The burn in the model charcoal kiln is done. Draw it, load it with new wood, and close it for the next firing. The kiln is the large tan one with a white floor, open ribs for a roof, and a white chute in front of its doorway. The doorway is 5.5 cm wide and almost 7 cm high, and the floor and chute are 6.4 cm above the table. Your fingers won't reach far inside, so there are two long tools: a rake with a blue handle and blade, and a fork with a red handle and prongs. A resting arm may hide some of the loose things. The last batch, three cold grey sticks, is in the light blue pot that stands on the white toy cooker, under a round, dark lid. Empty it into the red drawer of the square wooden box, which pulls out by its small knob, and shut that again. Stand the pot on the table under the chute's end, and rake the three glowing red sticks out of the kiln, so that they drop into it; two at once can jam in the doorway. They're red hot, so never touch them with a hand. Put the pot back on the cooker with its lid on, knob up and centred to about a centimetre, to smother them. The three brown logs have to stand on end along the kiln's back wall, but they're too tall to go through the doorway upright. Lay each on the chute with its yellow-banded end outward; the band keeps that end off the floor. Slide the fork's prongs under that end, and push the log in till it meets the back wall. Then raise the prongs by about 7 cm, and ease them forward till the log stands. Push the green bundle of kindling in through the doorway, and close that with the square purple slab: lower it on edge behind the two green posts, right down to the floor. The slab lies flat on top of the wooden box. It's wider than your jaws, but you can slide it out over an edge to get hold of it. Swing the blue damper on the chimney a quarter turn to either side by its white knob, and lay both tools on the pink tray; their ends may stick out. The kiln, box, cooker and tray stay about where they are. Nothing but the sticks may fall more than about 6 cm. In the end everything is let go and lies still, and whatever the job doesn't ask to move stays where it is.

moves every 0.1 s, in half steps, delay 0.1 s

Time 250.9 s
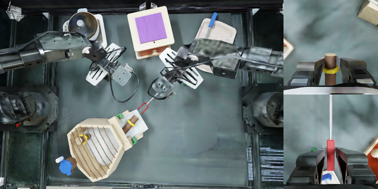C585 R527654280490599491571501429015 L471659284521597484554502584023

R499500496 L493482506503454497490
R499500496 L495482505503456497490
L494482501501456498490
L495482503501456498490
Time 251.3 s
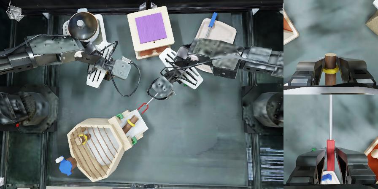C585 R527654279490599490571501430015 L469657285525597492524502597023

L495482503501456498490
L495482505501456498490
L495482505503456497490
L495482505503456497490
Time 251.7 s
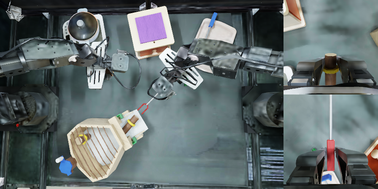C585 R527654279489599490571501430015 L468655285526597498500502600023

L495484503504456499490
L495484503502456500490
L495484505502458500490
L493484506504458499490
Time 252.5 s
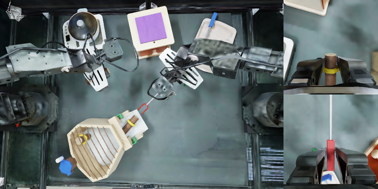C585 R527654279490599490571500430015 L465650285523597511451502587023

L503496503
L505496503
L505496505
L505496505
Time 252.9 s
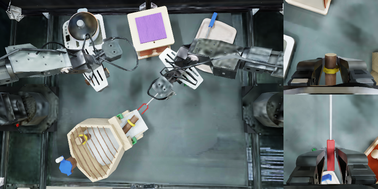C585 R527654279490599490571500430015 L464650285522597512450501587023

L505494505
L505496505
L505496505
L505496505
L505496505
L505496505
L505496505
R496502493501498498490 L505496505
R492504485503498495490 L505496505
R496516483503498495490 L505496505
R501526485 L505496505
R502530493501500496490 L505496503
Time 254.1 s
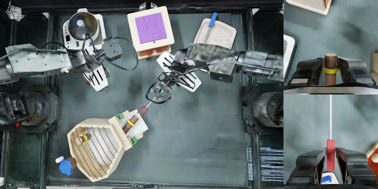C585 R525655277491599491573501431015 L464650285522597512450501587023

R507534496 L503498503
R510526498
R510516498
R500510490
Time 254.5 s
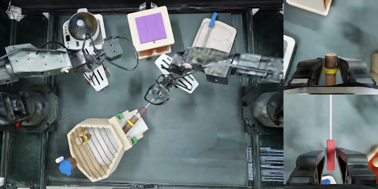C585 R524658277491599492573501432015 L465650285523597512450501587023

R485506481500502498490
R475504473
R468500469
R473482476500502502490
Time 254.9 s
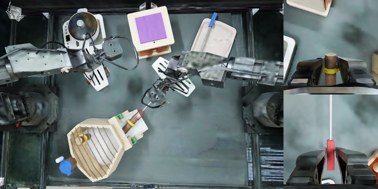C585 R521659273492599492573501431015 L465650285523597512450501587023

R479464482499502504490
R475478475
R464492464496502501490
R455498451
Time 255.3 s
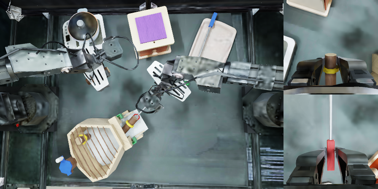C585 R517656269491599491573501431015 L465650285523597512450501587023

R454502447
R455500449499502502490
R453498450
R453496452
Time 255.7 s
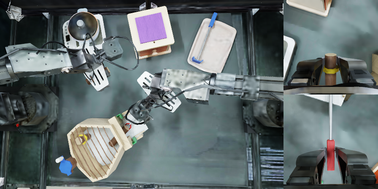C585 R509656260490599490573500431015 L465650285523597512450501587023

R453496452
R456494453
R458494457
R464494464
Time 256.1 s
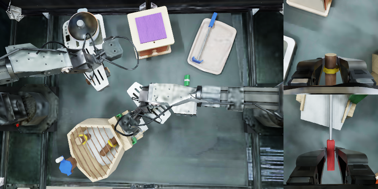C585 R501656252490599490572500431015 L465650285523597512450501587023

R470494470
R479484482494500510490
R486476493486500518490
R482470492479502524490
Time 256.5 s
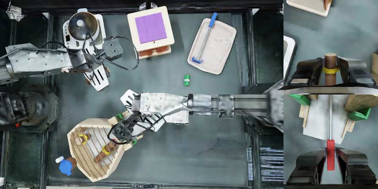C585 R497656247488599488573500432015 L465650285523597512450501587023

R477462483476504527490
R470468470479504522490
R470480460483502516490
R475484465490502509490
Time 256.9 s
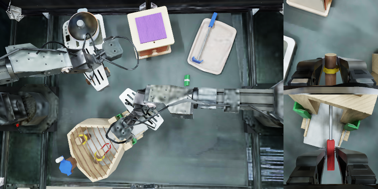C585 R492653244476594476573501431015 L465650285523597512450501587023

R479488474493502506490
R483490482
R485492489
R487492489
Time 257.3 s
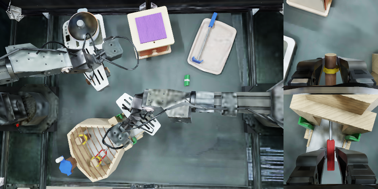C585 R489653239474593473573501431015 L465650285523597512450501587023

R487490489
R503488505
R519484526502500501490
R532486539504502499490
